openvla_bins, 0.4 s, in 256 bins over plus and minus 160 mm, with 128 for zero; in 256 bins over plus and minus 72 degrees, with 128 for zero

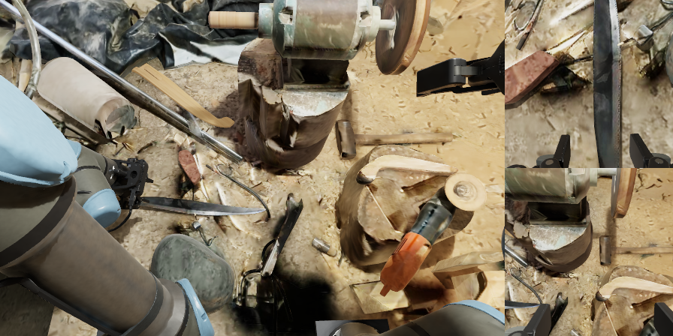R 278 -111 426, -2 -6 100, 100 -3 1, 88. L -306 67 884, 26 31 92, -10 95 -29, 56. Camera 947, 1 -44 -90

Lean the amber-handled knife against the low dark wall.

128 128 128 128 128 128 255 127 153 179 127 129 128 164
